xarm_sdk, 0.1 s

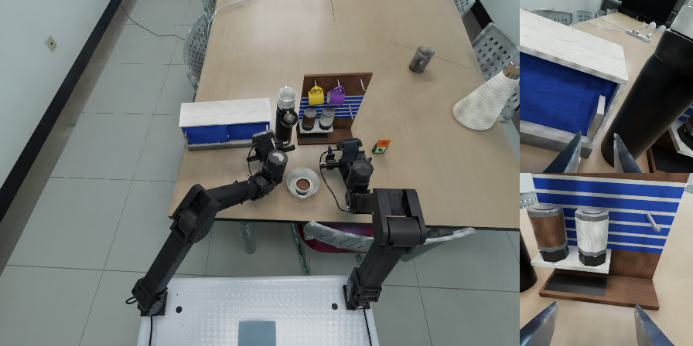R 476 -311 112, 98 8 -18, 8 -100 1, 62. L 522 -64 116, 99 4 -15, 8 -96 28, 27. Camera -88 -31 921, 50 0 -87, -3 -100 -2
right.set_servo_cartesian([476.0, -310.7, 112.4, 177.1, -79.7, 7.4])
right.set_gripper_position(600)
left.set_servo_cartesian([521.9, -63.6, 116.2, 118.9, -71.5, 64.8])
left.set_gripper_position(266)

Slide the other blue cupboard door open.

right.set_servo_cartesian([476.0, -309.4, 115.6, 178.6, -79.7, 4.6])
right.set_gripper_position(605)
left.set_servo_cartesian([551.6, -61.2, 109.6, 124.0, -72.2, 59.5])
left.set_gripper_position(267)
